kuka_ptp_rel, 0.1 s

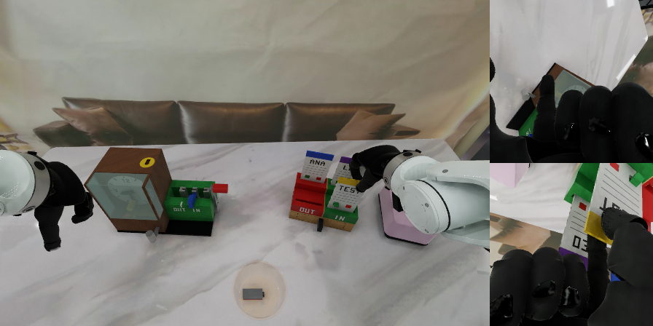R joints 6 -34 -43 -97 7 33 -14, 542 -281 176, 8 36 -93, -96 28 2, 1, tips 7 -152 176, 10 -156 166, -8 -135 90, 7 -131 85, 13 -128 73. L joints 55 -20 -48 -122 49 -6 -64, 393 328 238, -38 33 -86, 92 9 -37, 56, tips -42 124 186, -35 192 179, -19 137 89, -7 134 78, 6 123 69. Camera 169 -13 617, 71 0 -70, -1 -100 -1

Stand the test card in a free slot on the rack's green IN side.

R: PTP_REL {A1 -0.32, A2 -0.09, A3 0.05, A4 0.21, A5 0.03, A6 -0.04, A7 -0.29}
R: GRIP(0.0)
L: GRIP(58.5)
